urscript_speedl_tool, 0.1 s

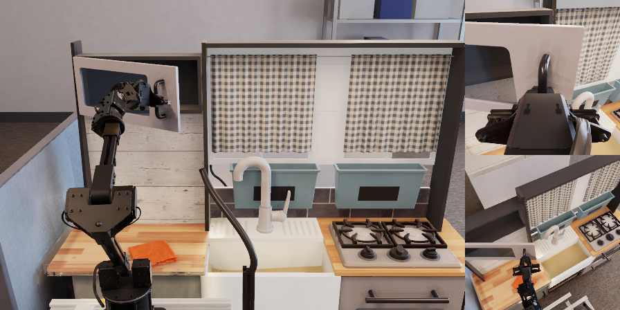R -173 238 1016, 34 21 92, 94 0 -35, 10. Camera 659, 0 34 94, 100 0 0

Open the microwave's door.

speedl(in_tool([0.000, 0.000, 0.000, 0.00, 0.00, 0.00]), a=5)
rq_move(255)
